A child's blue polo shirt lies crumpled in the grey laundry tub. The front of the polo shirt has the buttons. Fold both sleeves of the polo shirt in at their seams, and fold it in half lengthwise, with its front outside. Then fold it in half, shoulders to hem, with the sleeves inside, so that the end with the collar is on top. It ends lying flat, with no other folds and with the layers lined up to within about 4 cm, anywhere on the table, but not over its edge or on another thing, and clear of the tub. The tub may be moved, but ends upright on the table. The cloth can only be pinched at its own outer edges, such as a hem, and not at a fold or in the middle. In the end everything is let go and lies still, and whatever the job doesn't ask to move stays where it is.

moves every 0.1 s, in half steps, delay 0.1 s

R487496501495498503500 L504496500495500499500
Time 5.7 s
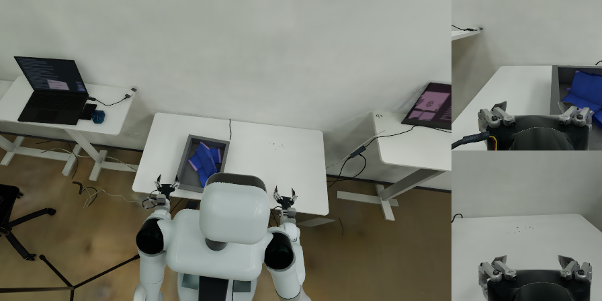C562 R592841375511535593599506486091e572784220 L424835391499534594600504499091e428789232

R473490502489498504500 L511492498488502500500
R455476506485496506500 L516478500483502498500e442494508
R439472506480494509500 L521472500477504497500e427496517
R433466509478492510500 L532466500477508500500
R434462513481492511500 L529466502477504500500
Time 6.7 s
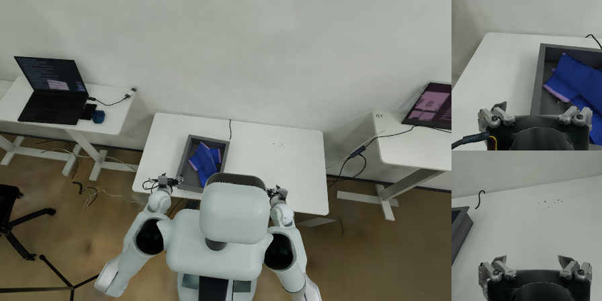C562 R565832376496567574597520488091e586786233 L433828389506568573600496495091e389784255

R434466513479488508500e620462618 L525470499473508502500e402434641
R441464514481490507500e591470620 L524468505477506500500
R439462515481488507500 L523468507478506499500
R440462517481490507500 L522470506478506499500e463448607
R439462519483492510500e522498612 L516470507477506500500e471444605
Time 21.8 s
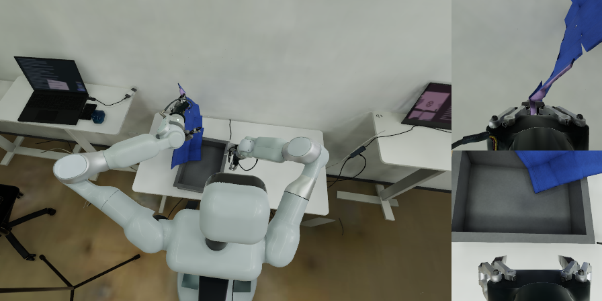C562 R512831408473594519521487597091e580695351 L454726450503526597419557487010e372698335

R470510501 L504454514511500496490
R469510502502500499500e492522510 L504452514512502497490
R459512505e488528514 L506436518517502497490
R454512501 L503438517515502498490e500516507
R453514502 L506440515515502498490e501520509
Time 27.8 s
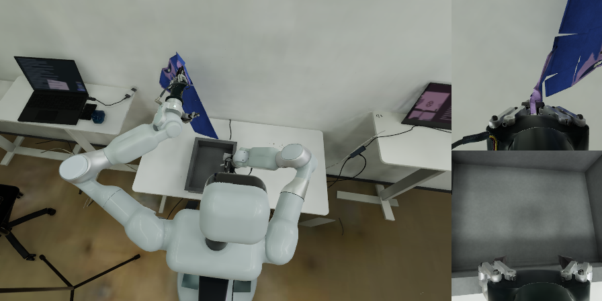C562 R511856407474594520519485597091e580718356 L455695459506498600422562506010e372707339

R584506493499500494500
R583504491499500494500
R582502494499502494500
R579502493e540492477
R583502491500502496500
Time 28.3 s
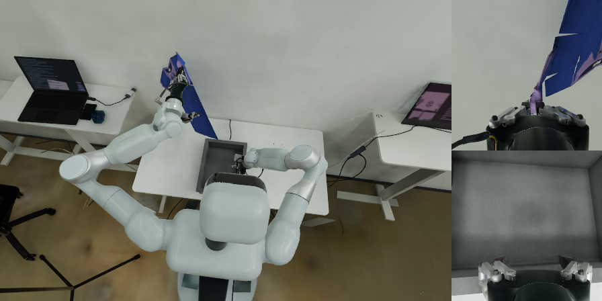C562 R527856405477596518517485597091e588714352 L455695459506498600422562506010e372707339

R578504491499502494500
R580504490499502494500
R581502492500500496500
R578502494
R579504493499502494500e538500473
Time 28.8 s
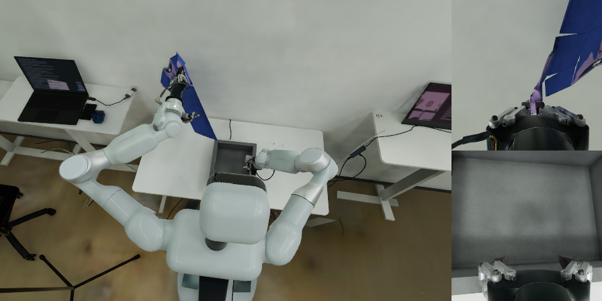C562 R544856404479596518516485598091e595712347 L455695459506498600422562506010e372707339

R584502493499502494500e540502470
R578502494500504496500
R579504493500502496500
R584502493499500494500
R580502495500502493500
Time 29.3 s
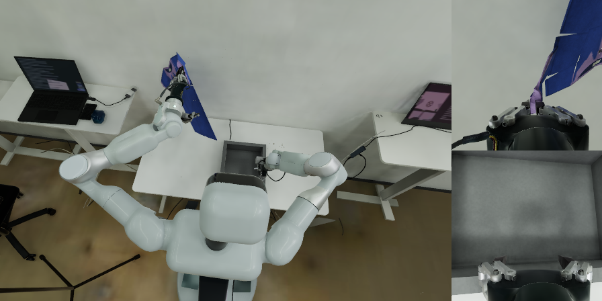C562 R559856402482597517515486598091e603712341 L455695459506498600422562506010e372707339

R580502495500502493500
R583502491
R579502493e531504470
R583502491499504494500e533506469
R581502492
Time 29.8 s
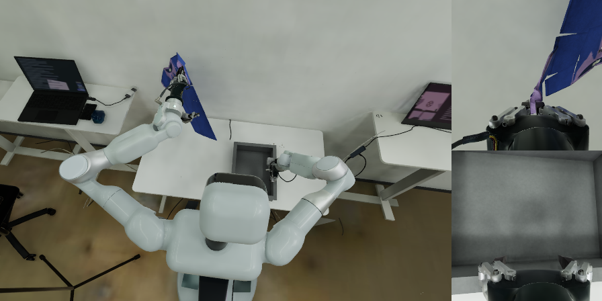C562 R576856400485598517514485598091e608711336 L455695459506498600422562506010e372707339

R572502493500502496500
R580502490499502494500
R584502490499500494500
R579502493500500493500
R580502490499502494500e523508472
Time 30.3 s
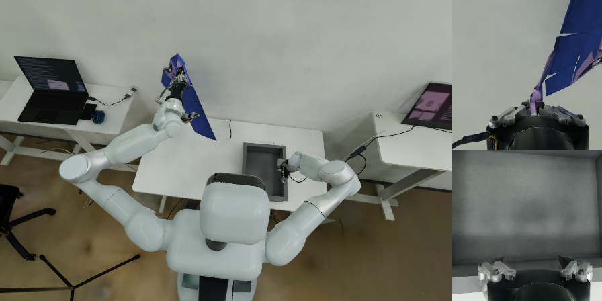C562 R592856399488598516513486598091e612711332 L455695459506498600422562506010e372707339

R580500490e525510471
R575502493501502497500
R579504488500502493500
R581504485499502494500
R571502486
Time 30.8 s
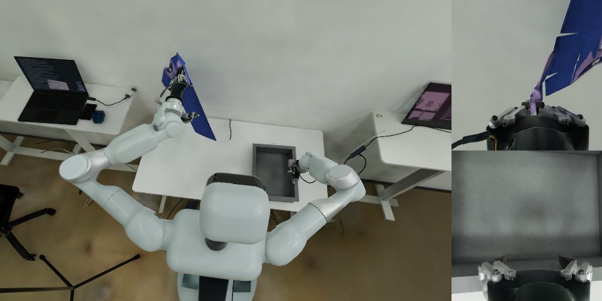C562 R608856398491598516512485598091e616712327 L455695459506498600422562506010e372707339

R567504488
R565504488498500497500
R559504486
R546504487e513512483
R509494492e512502481
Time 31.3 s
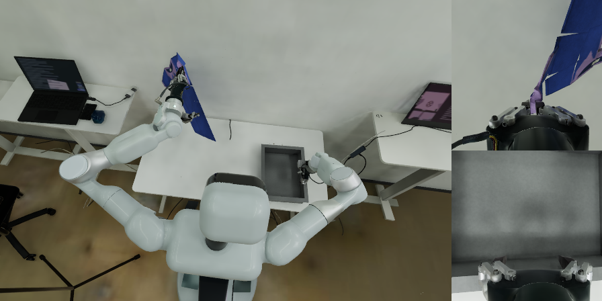C562 R621856396493599515511486598091e618713325 L455695459506498600422562506010e372707339

R483482498
R476462502
R481446507
R478420506504502502500
R468402505
